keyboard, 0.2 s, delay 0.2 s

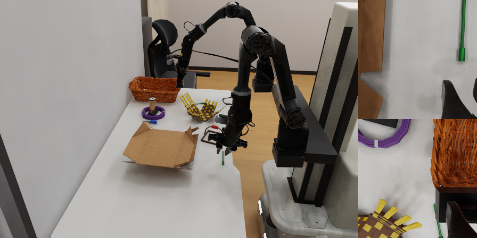R 3 601 1510, -23 97 0, 1 0 100, 22. L 168 668 932, -17 92 37, 98 20 -6, 25. Camera 758, 0 49 87, 100 0 0

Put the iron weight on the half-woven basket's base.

R> d37 f9 s38 q8 x22 L> x1
